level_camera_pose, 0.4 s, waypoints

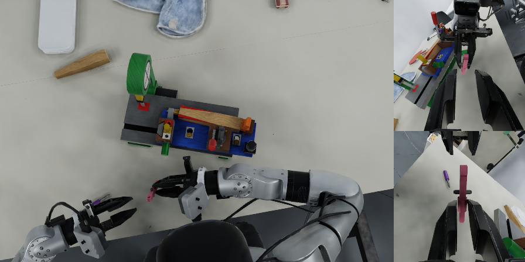R -79 840 99, -96 27 -6, -21 -59 78, 10. L -134 809 61, 89 18 42, 24 58 -78, 20. Camera 926, 0 97 26, 100 0 0
R480710275404527494479441578010 L467702265589518542524558422020

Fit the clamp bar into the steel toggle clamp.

R480709273403525492478441578000 L469703265590519540522559422019
